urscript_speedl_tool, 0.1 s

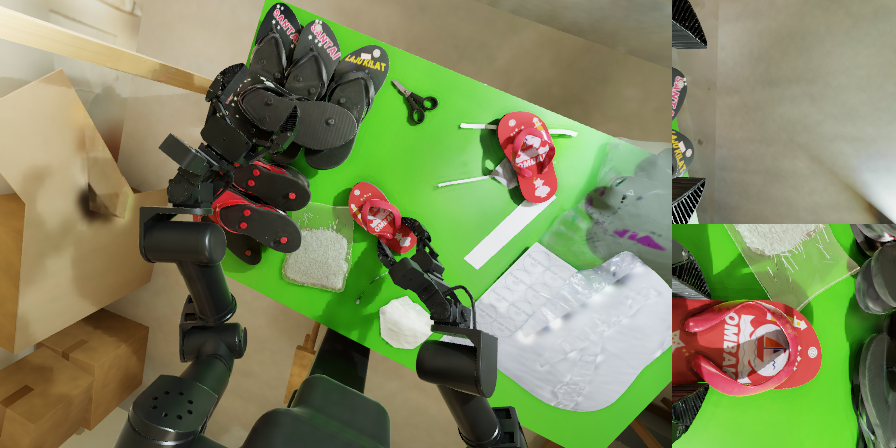R -9 764 -203, -48 76 44, 67 0 74, 74. L -215 555 107, 59 24 77, 79 0 -61, 105. Camera 781, -19 95 -24, 98 20 0

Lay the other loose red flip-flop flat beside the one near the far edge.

speedl(in_tool([0.076, 0.008, -0.083, 0.00, 0.00, 0.00]), a=5) # right
rq_move(129) # right
speedl(in_tool([0.000, 0.000, 0.000, 0.00, 0.00, 0.00]), a=5) # left
rq_move(0) # left
